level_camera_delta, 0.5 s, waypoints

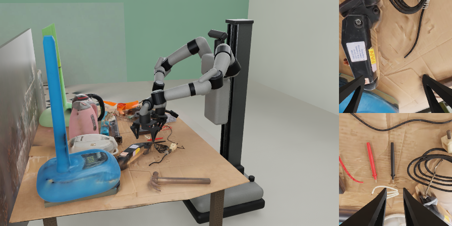R -68 721 1713, -14 99 -5, 36 0 -93, 25. L -121 677 1485, 0 100 0, 91 0 -42, 89. Camera 813, 0 34 94, 100 0 0

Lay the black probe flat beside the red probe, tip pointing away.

R500494503501501500502 L500500500500500500501
